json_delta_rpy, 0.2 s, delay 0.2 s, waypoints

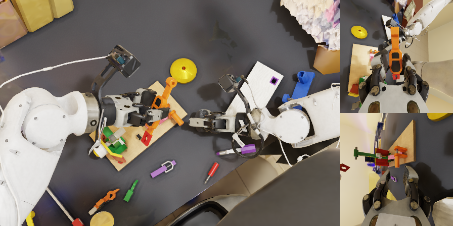R 367 -140 63, 64 68 -35, 6 -49 -87, 36. L 403 -57 249, -28 -80 -53, -81 -10 58, 37. Camera 208 46 1001, 22 -15 -96, -56 -83 0

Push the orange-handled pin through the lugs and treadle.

{"right": {"position": {"x": 0.0, "y": -0.1, "z": -0.1}, "rotation": {"roll": 0.1, "pitch": 0.1, "yaw": -0.1}, "grip": 0.31}, "left": {"position": {"x": 3.6, "y": -11.4, "z": -22.8}, "rotation": {"roll": 12.8, "pitch": -6.1, "yaw": -10.0}, "grip": 0.00}}
